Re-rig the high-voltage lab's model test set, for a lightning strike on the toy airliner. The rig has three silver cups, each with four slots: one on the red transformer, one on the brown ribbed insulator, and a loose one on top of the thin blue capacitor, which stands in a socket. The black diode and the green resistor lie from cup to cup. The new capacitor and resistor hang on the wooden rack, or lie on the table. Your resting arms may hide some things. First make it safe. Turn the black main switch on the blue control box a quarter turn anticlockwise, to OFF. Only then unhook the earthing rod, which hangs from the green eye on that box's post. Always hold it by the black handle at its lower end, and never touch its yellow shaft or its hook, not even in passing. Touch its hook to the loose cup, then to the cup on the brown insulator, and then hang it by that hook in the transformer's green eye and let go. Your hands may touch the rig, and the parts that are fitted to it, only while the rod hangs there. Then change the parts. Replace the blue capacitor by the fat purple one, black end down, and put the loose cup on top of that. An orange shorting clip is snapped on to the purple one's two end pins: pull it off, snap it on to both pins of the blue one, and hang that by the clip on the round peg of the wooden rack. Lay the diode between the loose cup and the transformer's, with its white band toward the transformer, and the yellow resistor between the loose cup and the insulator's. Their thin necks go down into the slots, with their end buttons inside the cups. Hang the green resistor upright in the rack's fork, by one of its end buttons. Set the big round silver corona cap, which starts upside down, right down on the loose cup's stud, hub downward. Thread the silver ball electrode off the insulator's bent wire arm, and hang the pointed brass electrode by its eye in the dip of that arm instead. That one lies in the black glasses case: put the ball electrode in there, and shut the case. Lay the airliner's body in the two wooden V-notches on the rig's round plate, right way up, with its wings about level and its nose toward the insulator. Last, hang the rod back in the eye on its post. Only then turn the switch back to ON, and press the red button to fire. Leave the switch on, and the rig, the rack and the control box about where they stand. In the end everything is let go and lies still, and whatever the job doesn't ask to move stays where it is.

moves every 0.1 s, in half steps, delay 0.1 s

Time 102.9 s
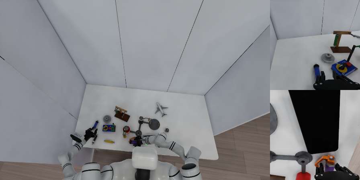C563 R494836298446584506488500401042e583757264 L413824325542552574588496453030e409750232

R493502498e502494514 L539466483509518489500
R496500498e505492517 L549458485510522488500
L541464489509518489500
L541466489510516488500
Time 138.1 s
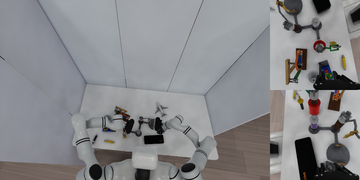C563 R544824320476597505520500598036e599739277 L459799323485598514464508407030e422701303

R431482499500512500490 L454506445497494497500
R429484498500512500490 L466514461497494494500
R427482498500512500490 L477524472496496496500
R429482498501512499490 L482526478496494496500
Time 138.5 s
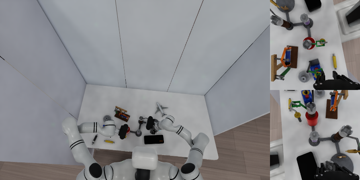C563 R528820320477597507532501595036e589741283 L450801312488599511468507405030e410701297

R438466495503514500490e451512515 L485524475496496496500
R445452491501516501490e457506516 L482524478496496496500
R454452491501514501490 L485522478497496497500
R459464494503514500490 L484540477496494496500
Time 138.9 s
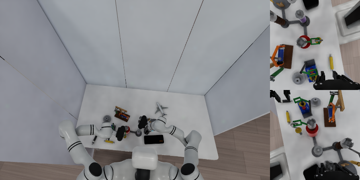C563 R517813319478597510544500590036e580743286 L447805308491599509472506404030e406704293

R463474496501520501490 L485560475493492490500
R465480497501518501490 L485562475492490491500e473546465
R477486499500510500490 L489540483495492494500e484534477
R473488498501514501490 L496532484496494496500
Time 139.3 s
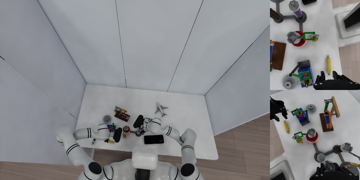C563 R510808318480597513555500584036e574743289 L444814304495600505476503403030e401710288

R469488499501522501490 L495534489496496496500
R466488496501518501490 L493532487496496496500
R479492498500510500490 L496520490
R490506501e497488511 L497518491497498497500
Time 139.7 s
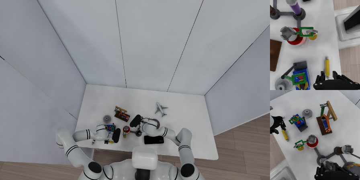C563 R504806317481597516565500576036e568743289 L442821302498600502480502402030e399714285

R494514503e505490509 L497518491
R500512506503502500490 L496516490499498499500
R501510504 L499514493499498499500
R499512501500502500490 L497514494497498497500
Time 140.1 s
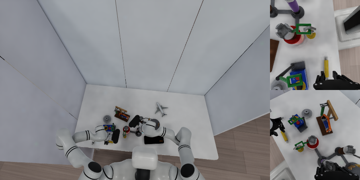C563 R503808317481597517566500575036e567742290 L442824301499600501481501402030e399715284

R496512498 L499514493
R497512500500502500490e504490507 L497514491499498499500
R497508500e507486510 L500510494
R503500506 L500506497
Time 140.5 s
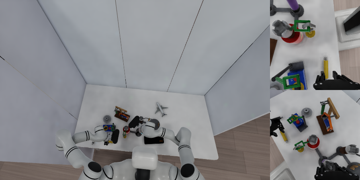C563 R503811317481597517567500574036e567743290 L441826300500600500482500402030e398716283

R501498504 L500504497
L500502497
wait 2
R501502501497502497490
R503504500496502496490
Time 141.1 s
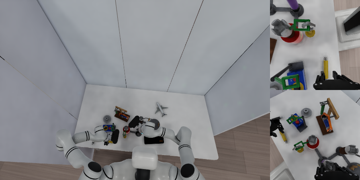C563 R503811317482597517568500574036e567742291 L441826300500600500483500401030e398716282

R499504499
R500506497
R499508499e501490507
R499510499e503490509
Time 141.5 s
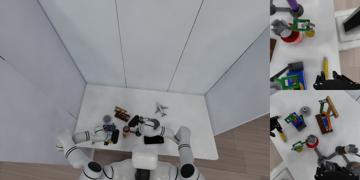C563 R503812317483597516568500573036e567741292 L441827300500600500483500402030e398717282

R503510503
R501512501
R501510501
R500510500
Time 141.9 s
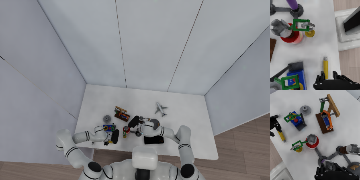C563 R503814317483597516568500573036e567740292 L441827300500600500483500402030e398717282

R500514497
R500510497e500492506
R500500500
R500500500500500500490
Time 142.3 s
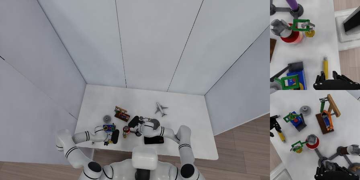C563 R502815318483597516568500573036e567740292 L441827300500600500483500402030e398717282

hold
hold
hold
hold
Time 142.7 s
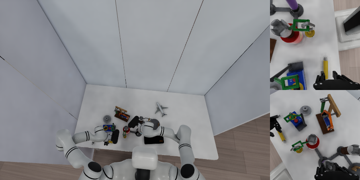C563 R502815318483597516568500573036e568739293 L441827300500600500483500402030e398717282

R501502501500500500514 L500526500
R500500500500500500510 L500550497497500500500
R501500499500500500509 L502538496
R504482496 L503518500
R507468496 L501512501
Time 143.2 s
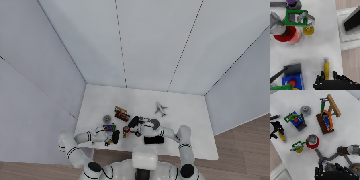C563 R503814317482597516568500573045e568739293 L441833299501600499483499402030e400721282

R504466499 L500512500
R504474499 L500510500
R504478499 L499508501
R504482499 L499506501
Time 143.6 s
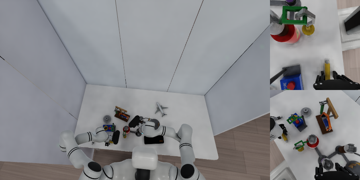C563 R504809316482597516568500573045e569737294 L441835299501600499483499402030e401722282

R501484499 L500506500e499512490
R501484499 L500506500e499512490
R500488500 L497504500
R500494500 L499506501
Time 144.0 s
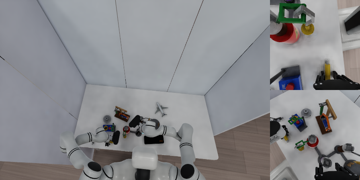C563 R504806316483597516568500573045e569736295 L441837299501600499482499402030e401725281

L499510501
L500506503
L499502501
hold
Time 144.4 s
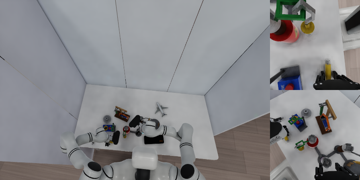C563 R504806316483597516568500573045e569736295 L441838299500600499483499402030e401725281

hold
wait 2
R500498500500500500483 L500500500500500500470
R500498500500500500483 L501500501500500500470
R500500500500500500489 L501500501500500500483
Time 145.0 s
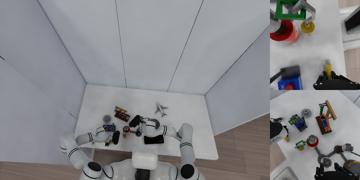C563 R504805316482597516568500573035e569736295 L441838299500600499483499402017e401725281

L500500500500500500486
L500500500500500500486
L500500500500500500486
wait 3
R521488519500504500500 L501478501
R541476535501506501500 L503456503501496499490
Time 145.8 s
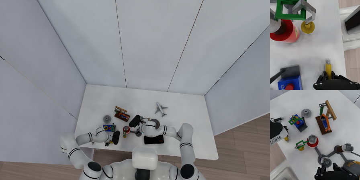C563 R505805317482597516568500573029e570735295 L441837299501600499483499402016e401725281

R554472543503506500500 L503448506
R555480541501506499500 L508442509500490500490
R555484544503508500500 L518436513499480499490
R555488544501508501500 L524432516499478499490
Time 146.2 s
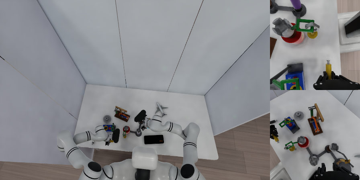C563 R515800325483597519571499571029e577732295 L444827300502600499490499401016e399719282

R533494527 L511460509499488499490
R534498528500506500500 L514460509500490497490e499490501
R543498537501506501500 L518444508499482499490e498484504
R558500547503508500500 L524434511499478499490
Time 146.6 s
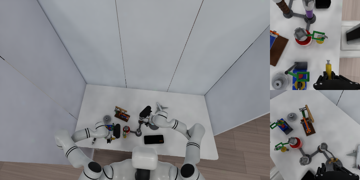C563 R523798332483596520573499568029e583730294 L448816303504600498502498400016e399715284

R535500525 L511460509499488499490
R536500527501506501500 L512462513499488499490
R544500538501506501500 L521448516499480499490
R559502546503508500500 L528438524500480497490
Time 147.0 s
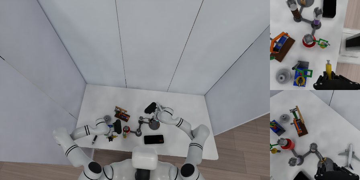C563 R530798338482596521575499567029e588729293 L451808304506600497513496401015e400711286

R555504544503508503500e519504488 L529462533497478497490
R556506546501510501500e515506489 L534484551497476497490
R554508543501510501500 L539492551497476497490
R540516534503510503500 L553496536497476497490
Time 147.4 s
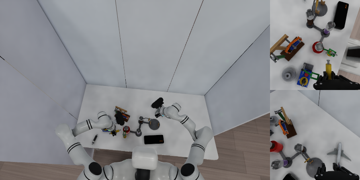C563 R543799348483596524579498562029e592729291 L458799313509600497532495406015e405709292

R533528524503510503500 L566498523496474496490e550526530
R521526516501506501500 L558498515497480497490e542524524
R515524513501506501500 L556500513496480498490
R516526515503506503500 L565500516494476497490
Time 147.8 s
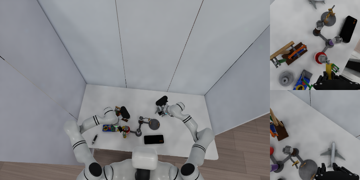C563 R549803354484595527582498557029e593730289 L470799318512599497549491413015e414712297

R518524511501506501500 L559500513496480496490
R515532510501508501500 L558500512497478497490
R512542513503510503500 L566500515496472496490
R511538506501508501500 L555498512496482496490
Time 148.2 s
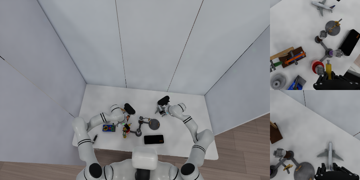C563 R553809357484594530585498552029e593732287 L482799322515599496565488425015e423714301

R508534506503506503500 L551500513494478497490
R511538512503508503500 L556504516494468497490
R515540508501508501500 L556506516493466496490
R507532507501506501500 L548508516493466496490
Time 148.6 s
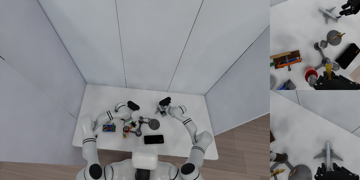C563 R556816359484593533588498547029e593736285 L493800325518598496578483440015e432715304

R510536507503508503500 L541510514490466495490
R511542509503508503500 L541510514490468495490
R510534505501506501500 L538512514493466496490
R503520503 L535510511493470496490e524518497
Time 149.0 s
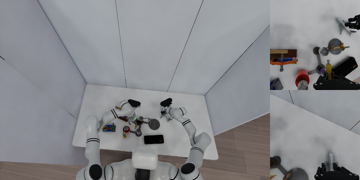C563 R558822361485592535591499542029e591739284 L500802328521598494589478461015e438717305

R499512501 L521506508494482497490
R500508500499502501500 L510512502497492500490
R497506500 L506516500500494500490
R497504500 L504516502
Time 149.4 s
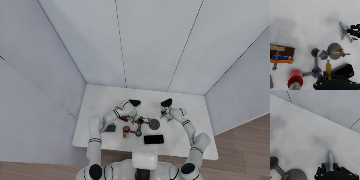C563 R560825362485592536591499541029e590740284 L505804330525597495594475476016e442720304

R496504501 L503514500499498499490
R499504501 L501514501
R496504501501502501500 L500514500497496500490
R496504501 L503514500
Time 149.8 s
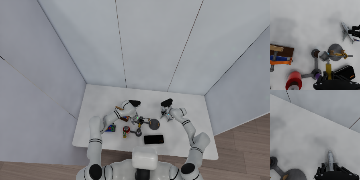C563 R560826362485592535591499541029e590740284 L506807330525597495594474478016e443721304

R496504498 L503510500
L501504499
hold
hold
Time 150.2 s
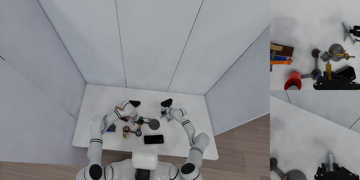C563 R559826362485592536592499540029e590740283 L506809330525597494594474480016e444722303

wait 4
L500504500
L500510500501498499490
L500512497
L500512497
L501512499
L499512499
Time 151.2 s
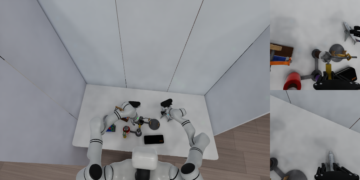C563 R559826362485592536592499540029e590740283 L506811330526596495594474480016e444724303

L499514499
L500514500
L499514499
L499508499
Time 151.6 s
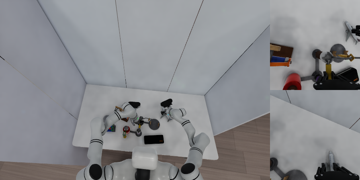C563 R559826362485592536592499540029e590740283 L506813330526596495594474480016e444725302

L499504499
L500500500
hold
hold
hold
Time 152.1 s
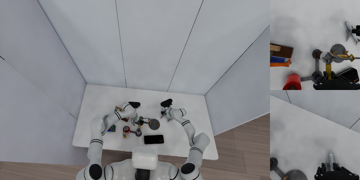C563 R559826362485592536592499540029e590740283 L506813330526596495594473480016e444725302

L500500500500500500516
L500500500500500500516
L499500499500500500513
hold
R513500488 L493476501
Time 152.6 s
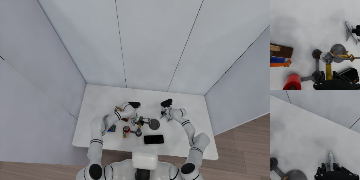C563 R559826362485592536592499540029e590740283 L506813330526596495594473480030e444725302

R526500475500498500500 L486454502
R533502474 L465448500
R529502478 L448454494501502501500
R520500484500498500500 L444466492
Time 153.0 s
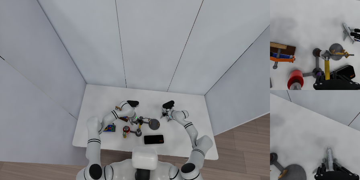C563 R563826358484592536591499541029e594741279 L502805329526596495594474479030e438722303

R519500485 L442476488501500504500
R516500488 L434482485
R515500489499498499500 L427484483501502504500
R510498493 L454490491
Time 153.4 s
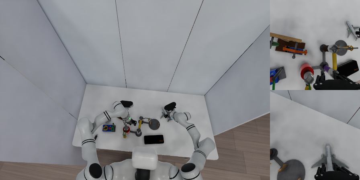C563 R565827355484592536591500542029e597741276 L490800327524597496595476478030e427719301

R510498493 L455494490
R512498492 L443494483501502501500
R515500489 L426496482e444506470
R510498493 L455498490e467508479
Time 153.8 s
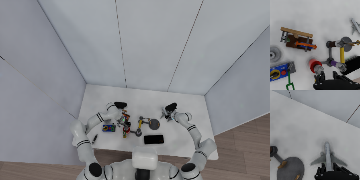C563 R567827354484592536591499543029e598741275 L479799324522597496595477477030e418718298

R509500495 L452502487500500503500
R509498495 L443500483501502504500
R512498492500498500500 L426500482
R510498496 L454498489
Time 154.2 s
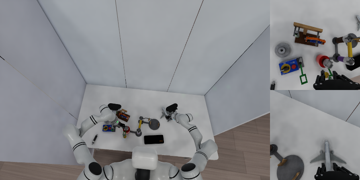C563 R568827352484592535590499543029e599741274 L468799321520598496595479476030e410718293

R510498496 L454500489500500503500
R507498496 L443500483
R510498496 L427500481501500504500
R507498499 L455500487
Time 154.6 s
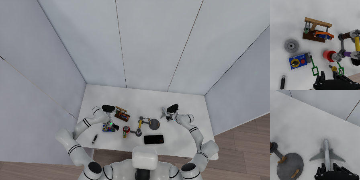C563 R569827351484592535590500543029e600741273 L458799318519598496595481475030e403717288

R506498500 L457500489501500501500
R503498500 L442498485501502501500
R503498500 L426500479501500504500
R503496503 L457500486e480500470
